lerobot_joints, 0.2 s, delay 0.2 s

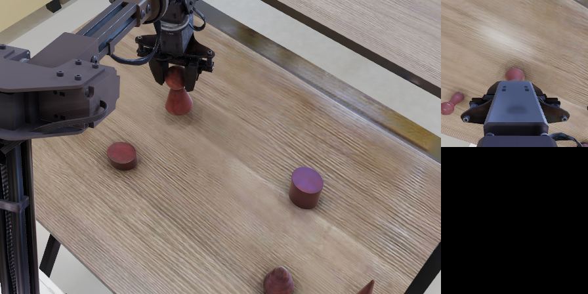R joints 24 27 -9 2 71 0, 365 159 79, 1 2 -100, 39 -92 -1, 30. Camera 31 -188 586, 45 37 -81, 63 -78 0
{"j1.pos": 23.9, "j2.pos": 26.9, "j3.pos": -9.1, "j4.pos": 2.0, "j5.pos": 71.2, "j6.pos": -0.4, "grip.pos": 59}

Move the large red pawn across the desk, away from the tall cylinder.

{"j1.pos": 23.9, "j2.pos": 29.1, "j3.pos": -8.8, "j4.pos": 2.0, "j5.pos": 69.6, "j6.pos": -0.1, "grip.pos": 0}
